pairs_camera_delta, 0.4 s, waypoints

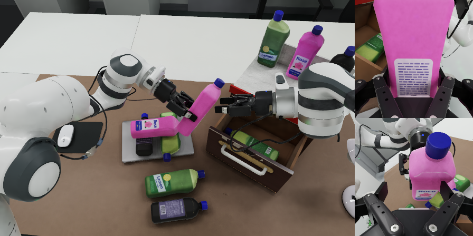R 125 -40 766, -94 1 35, 33 -33 88, 88. L 68 -9 832, 79 61 -3, -30 34 -89, 70. Camera 924, -1 -60 -80

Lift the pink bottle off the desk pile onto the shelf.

R: position x=-4 y=-2 z=+27 rotation rx=+0.6 ry=+2.4 rz=+0.6 | L: position x=+8 y=-14 z=-10 rotation rx=-1.4 ry=+5.9 rz=-3.7 grip=-20
